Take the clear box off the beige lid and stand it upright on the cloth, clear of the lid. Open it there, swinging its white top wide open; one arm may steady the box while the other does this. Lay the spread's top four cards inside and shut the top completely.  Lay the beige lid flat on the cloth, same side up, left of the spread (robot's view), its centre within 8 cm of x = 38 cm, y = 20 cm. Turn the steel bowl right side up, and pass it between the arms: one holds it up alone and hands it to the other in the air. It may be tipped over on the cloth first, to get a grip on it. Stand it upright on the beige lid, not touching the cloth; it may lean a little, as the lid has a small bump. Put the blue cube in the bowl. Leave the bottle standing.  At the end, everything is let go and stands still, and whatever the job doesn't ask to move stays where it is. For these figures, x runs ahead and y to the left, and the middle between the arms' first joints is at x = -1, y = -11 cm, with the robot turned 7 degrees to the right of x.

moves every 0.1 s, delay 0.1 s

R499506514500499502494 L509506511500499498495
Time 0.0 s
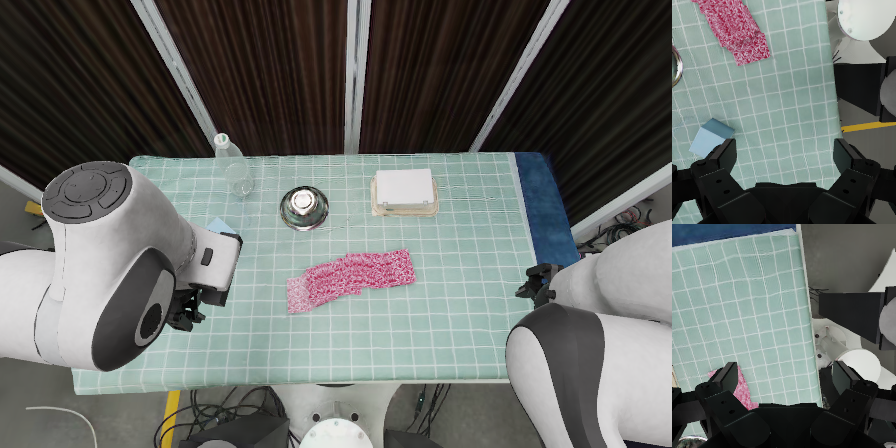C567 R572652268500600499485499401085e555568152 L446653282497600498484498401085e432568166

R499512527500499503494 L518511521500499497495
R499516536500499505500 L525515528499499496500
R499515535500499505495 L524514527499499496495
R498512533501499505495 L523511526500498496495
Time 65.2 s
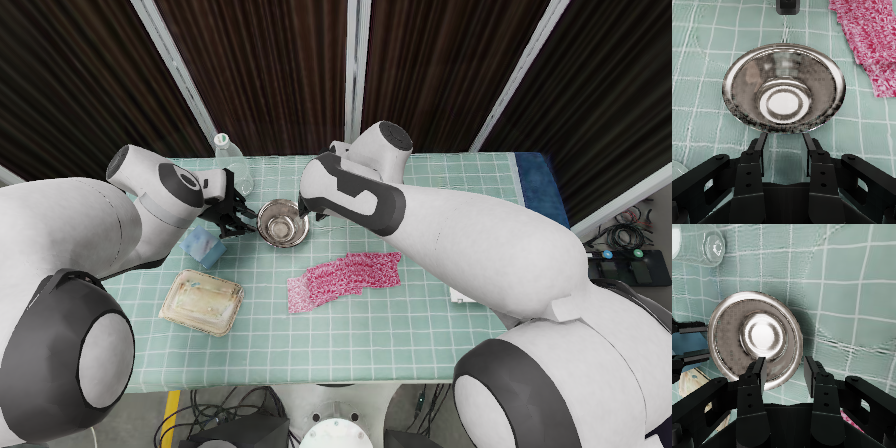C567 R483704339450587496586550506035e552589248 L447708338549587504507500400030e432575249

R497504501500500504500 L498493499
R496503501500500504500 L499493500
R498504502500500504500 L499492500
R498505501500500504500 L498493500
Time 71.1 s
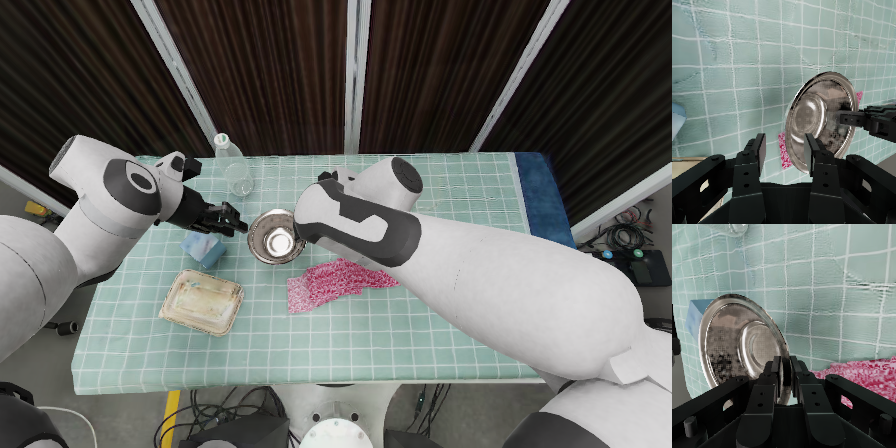C567 R478696322443582500582557499009e555577236 L446685322554584499584446499035e432564227

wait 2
L506508500
L511514499
L513518500
L507510502
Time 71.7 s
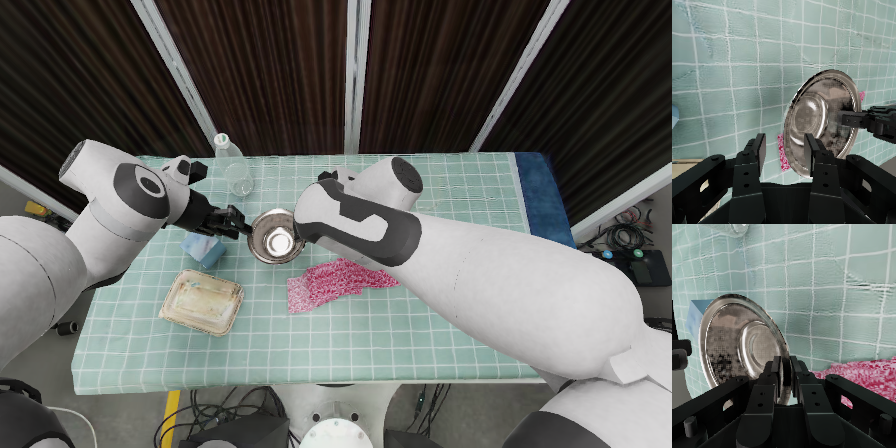C567 R478696322443582500582557499009e555577237 L448688321554584498584446500035e433564228

L504506502
L505506501
L506509500
L506509501
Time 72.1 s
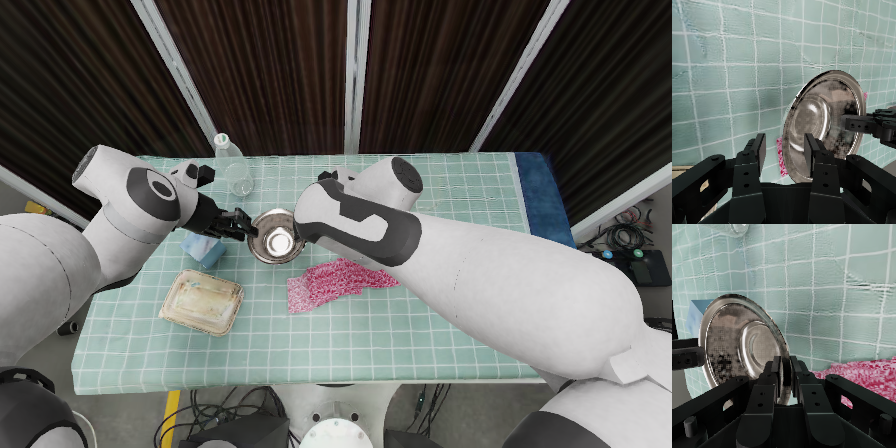C567 R478696322443582500582557499009e555577237 L450691321554584499584446500035e434565230

L505506501
L505506501
L504506501
L503505501
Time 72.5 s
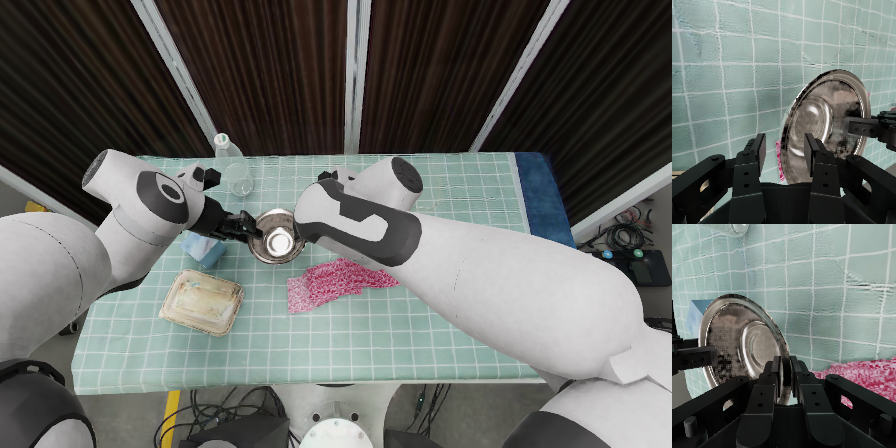C567 R478696322443582500582557499009e555577237 L452694321554584499584446500035e434566231

L502502501
L501501501500500499465
L501502501500500499465
L501502501500501499468
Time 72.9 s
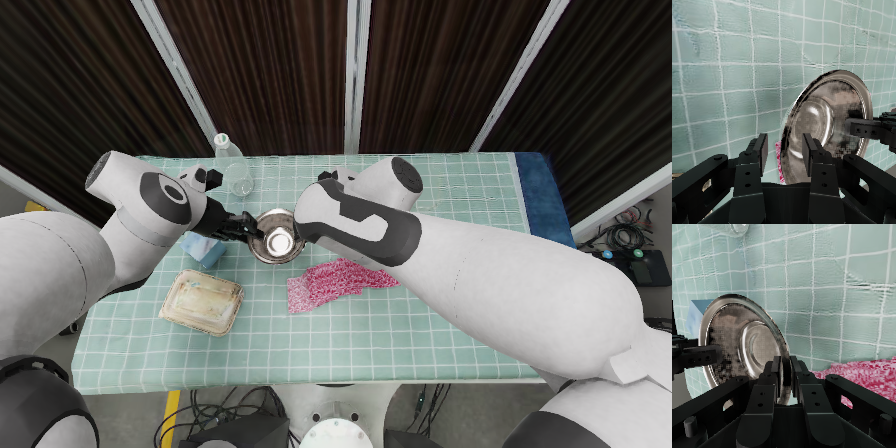C567 R478696322443582500582557499009e555577237 L453695321554584499584446500027e434566232

L501501501500501500478
L500500501500500500487
L500500501500500500489
L500500501501500500489
